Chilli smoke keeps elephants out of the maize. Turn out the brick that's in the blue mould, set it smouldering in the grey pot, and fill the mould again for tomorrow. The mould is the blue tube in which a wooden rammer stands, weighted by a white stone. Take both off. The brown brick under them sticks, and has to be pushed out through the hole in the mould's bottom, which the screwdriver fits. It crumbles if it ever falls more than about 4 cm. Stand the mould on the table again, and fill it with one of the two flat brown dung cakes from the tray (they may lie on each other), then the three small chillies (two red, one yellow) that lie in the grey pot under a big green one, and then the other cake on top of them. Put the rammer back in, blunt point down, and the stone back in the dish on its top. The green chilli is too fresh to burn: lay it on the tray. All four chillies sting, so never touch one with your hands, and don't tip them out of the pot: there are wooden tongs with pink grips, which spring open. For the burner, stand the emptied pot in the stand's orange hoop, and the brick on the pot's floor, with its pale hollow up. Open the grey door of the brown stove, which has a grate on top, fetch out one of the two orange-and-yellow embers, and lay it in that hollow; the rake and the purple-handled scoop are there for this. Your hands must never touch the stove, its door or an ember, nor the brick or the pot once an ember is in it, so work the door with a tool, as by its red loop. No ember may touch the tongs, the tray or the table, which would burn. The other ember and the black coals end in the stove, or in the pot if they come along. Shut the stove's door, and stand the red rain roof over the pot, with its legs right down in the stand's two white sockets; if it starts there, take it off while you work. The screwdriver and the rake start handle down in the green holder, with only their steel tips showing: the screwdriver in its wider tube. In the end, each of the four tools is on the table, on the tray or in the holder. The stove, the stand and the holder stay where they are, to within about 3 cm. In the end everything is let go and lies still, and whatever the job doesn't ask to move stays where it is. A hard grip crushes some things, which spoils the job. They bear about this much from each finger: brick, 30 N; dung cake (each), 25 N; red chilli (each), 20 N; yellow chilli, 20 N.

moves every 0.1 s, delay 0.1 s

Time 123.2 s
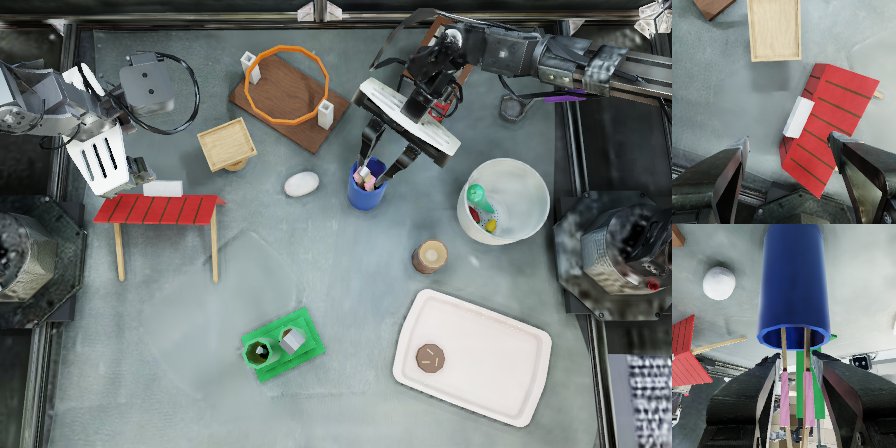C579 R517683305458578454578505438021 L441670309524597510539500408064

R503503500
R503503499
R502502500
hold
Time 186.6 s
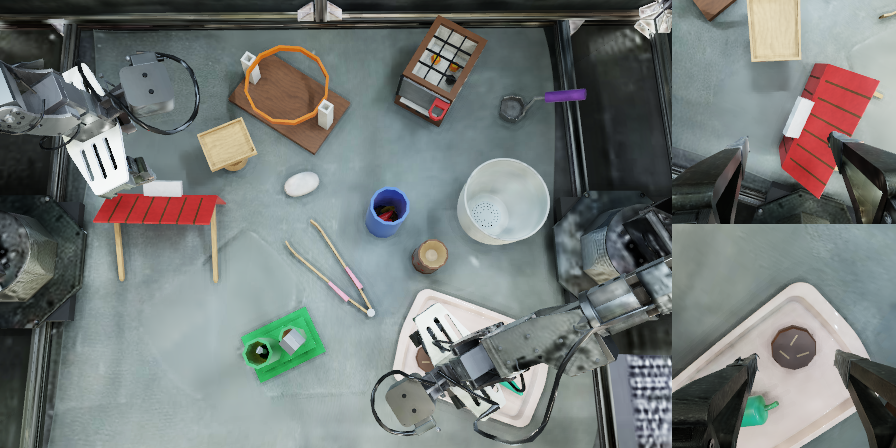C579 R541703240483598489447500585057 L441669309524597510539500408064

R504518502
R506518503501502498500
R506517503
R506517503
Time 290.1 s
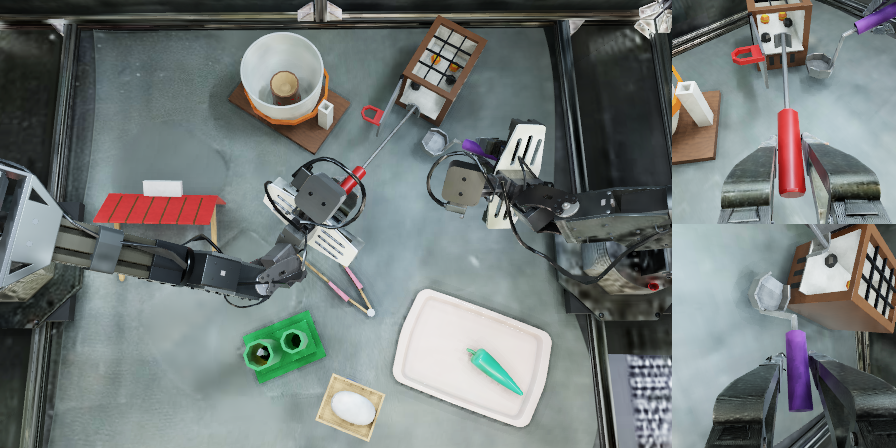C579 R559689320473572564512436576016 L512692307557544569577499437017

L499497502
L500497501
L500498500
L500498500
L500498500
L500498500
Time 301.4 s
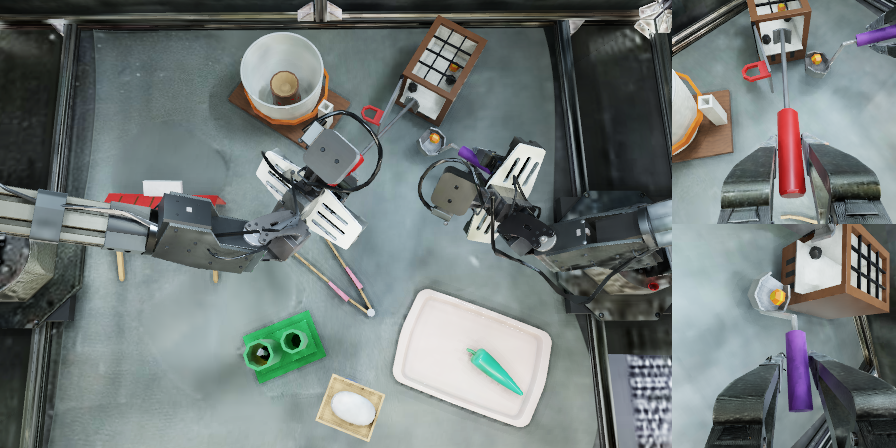C579 R559687315477566572531435569016 L510675307551565557575499434017

R521491487501495499490 L490465510492501503490
R521491488501494498490 L486470514493501502490
R515495492501496498490 L481479518495501501490
R508500496 L478485520496500500490
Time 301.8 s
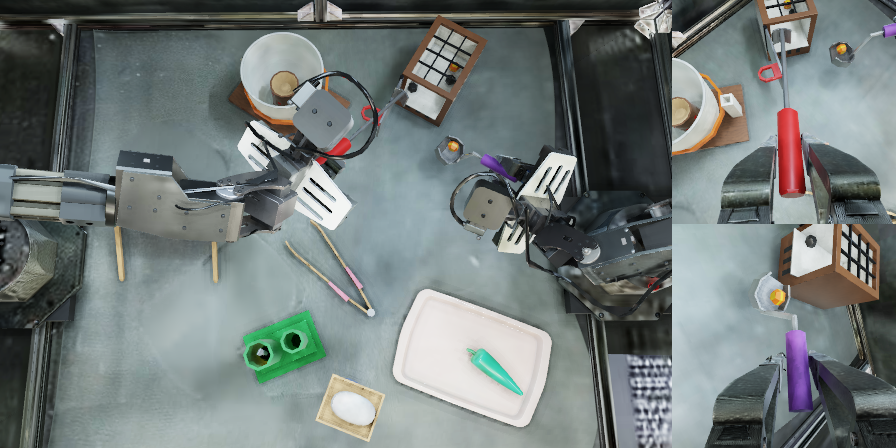C579 R565684311473565571528435571016 L505666309548571551574498433017

R504502499 L475495520
R502503499 L475502520499500500490
R501502499 L486512513
R501502499 L497520507
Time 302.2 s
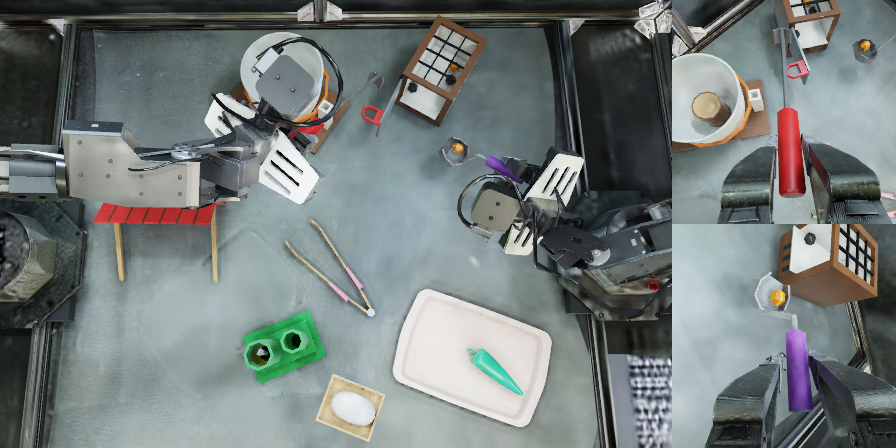C579 R566684311473565571527435571016 L496664315548573549574497433017

R501502500 L502526503
R501502500 L505530502
L512526496
L519519491502501500490
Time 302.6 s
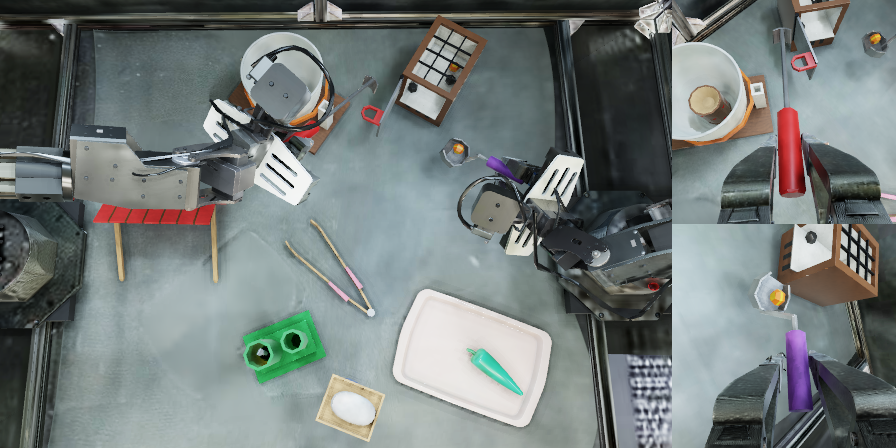C579 R566684311473565571526434570016 L495671315548572549575496434017

L524515487503502499490
L529511485504502497490
L530510488504502496490
L530511492505502496490
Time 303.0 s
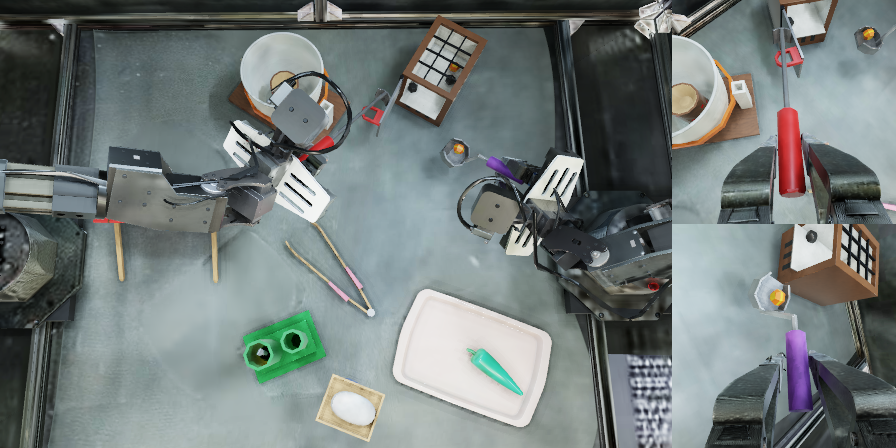C579 R566684311473565571526434570016 L501675312549570551575496434017

L530508496505502496490
L530508498505503496490
L527506502503503497490
L524505503503503497490
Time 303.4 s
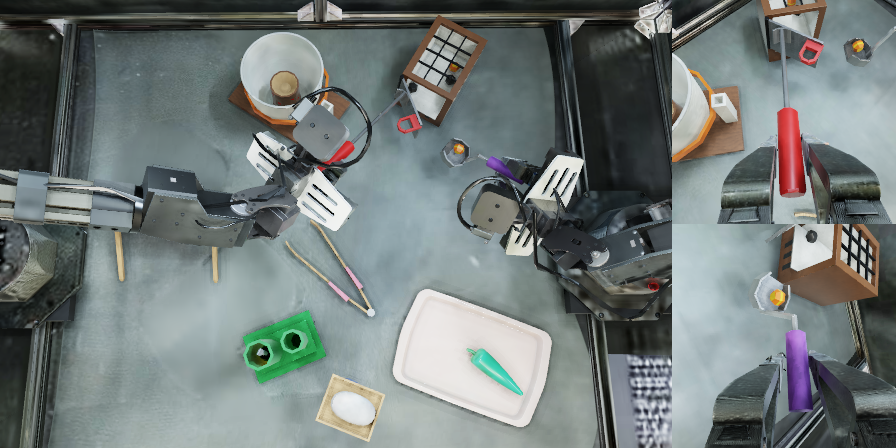C579 R566684311473565571526434570016 L509679311552565555574497433017

L520504505502502498490
L516502508
L515502508
L513502511
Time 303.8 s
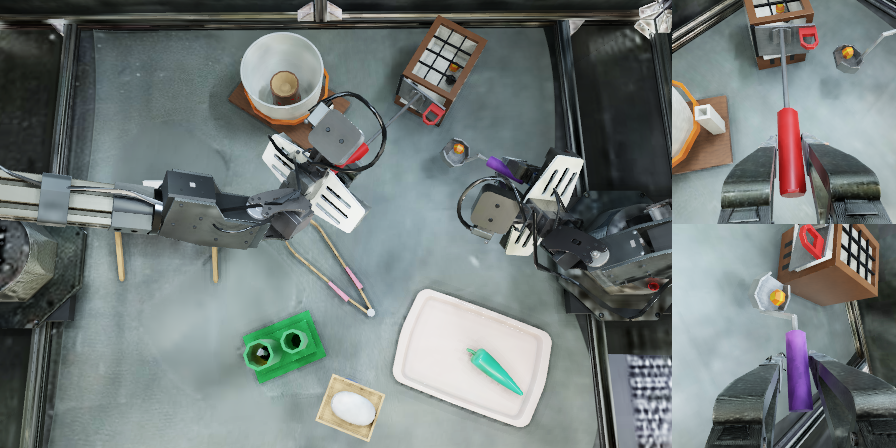C579 R566684311473565571526434570016 L513679311554564555573497432017

L509502511
L507502509
L506501508
L506501509
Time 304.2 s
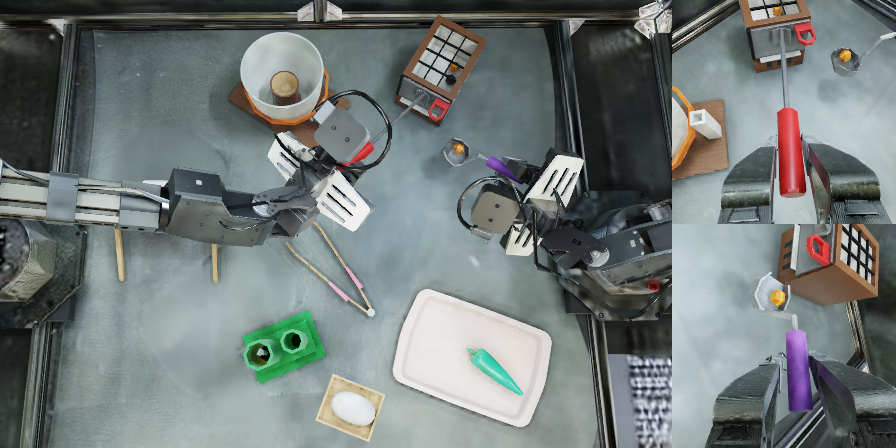C579 R566684311473565571526434570016 L514680312554564555573496432017

L500493502500499500490
L495486494499499501490
L491473490497499502490
L492459485496501502490
L494448485494501503490
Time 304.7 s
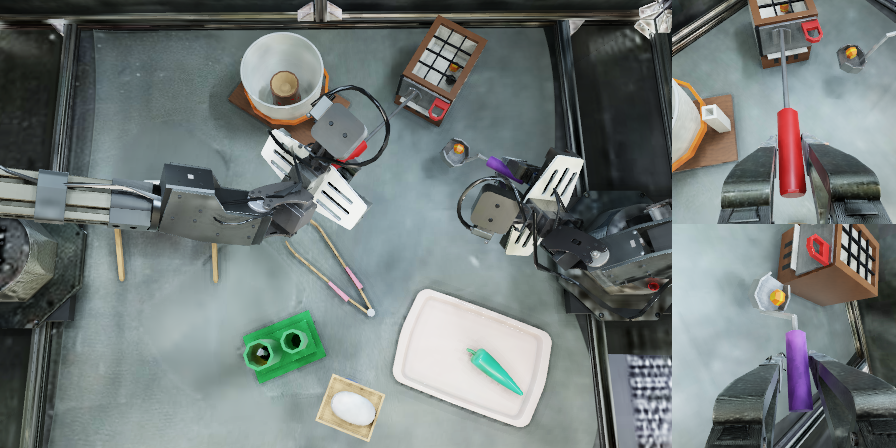C579 R566684311473565571526434570016 L511676311551567555574499433017

L496443488492500504490
L498460492494500501490
L501479495496500499490
L503491497
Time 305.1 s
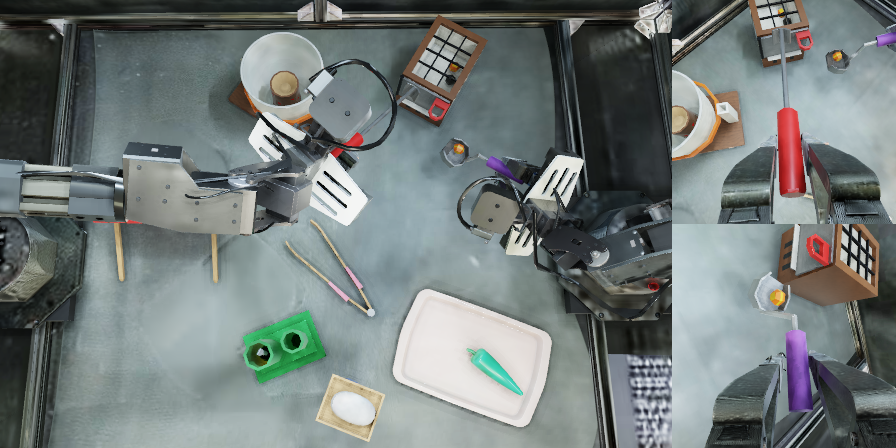C579 R566684311473565571526434570016 L509662308547573550574498433017

L503493499
L504493499
L504493499
L503494500
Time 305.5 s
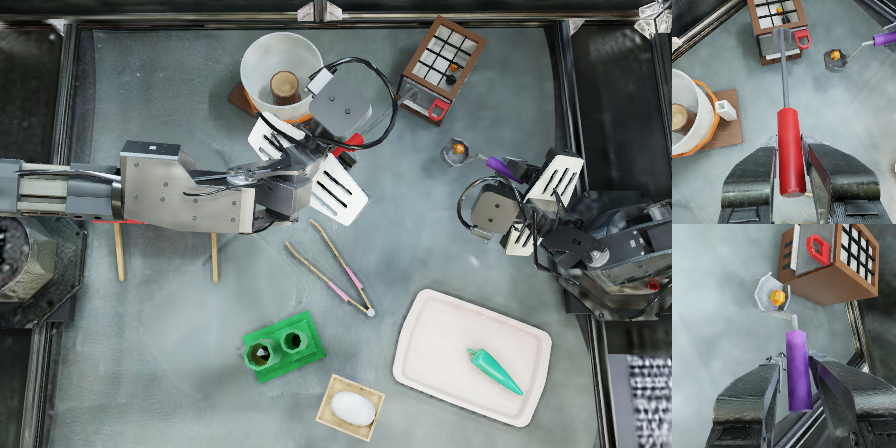C579 R566684311473565571526434570016 L509661308547573549574497433017

L502497499
L501497500
hold
hold
